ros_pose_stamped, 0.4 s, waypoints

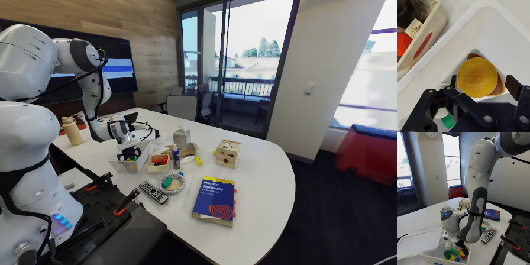R 420 232 40, -8 -26 -96, -94 33 -1, 80. Camera -7 -537 643, 78 45 -43, 50 -87 -1
pose: {position: {x: 0.4201, y: 0.2322, z: 0.0405}, orientation: {x: 0.571, y: -0.809, z: 0.086, w: 0.110}}
gripper: {position: 0.0800}

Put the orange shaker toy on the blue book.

pose: {position: {x: 0.4239, y: 0.2331, z: 0.0244}, orientation: {x: 0.573, y: -0.808, z: 0.090, w: 0.105}}
gripper: {position: 0.0804}
